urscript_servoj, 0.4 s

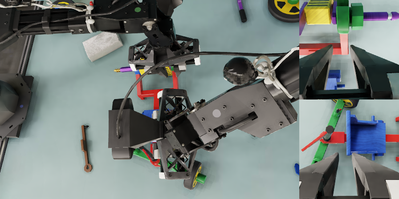R joints 23 0 25 -25 40 31, -111 -55 149, 9 53 -85, 98 8 16, 15. L joints 8 37 -25 -5 78 -85, 62 -49 80, -5 3 -100, 7 -100 -4, 20. Camera -244 -205 707, 34 29 -89, 10 -96 -27
servoj([0.4082, -0.0065, 0.4415, -0.4437, 0.7028, 0.5408]) # right
rq_move(197) # right
servoj([0.1430, 0.6530, -0.4294, -0.0821, 1.3678, -1.4904]) # left
rq_move(178) # left

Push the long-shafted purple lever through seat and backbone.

servoj([0.4038, -0.0087, 0.4440, -0.4504, 0.7025, 0.5434]) # right
rq_move(198) # right
servoj([0.1460, 0.6286, -0.4305, -0.0845, 1.3650, -1.4867]) # left
rq_move(176) # left
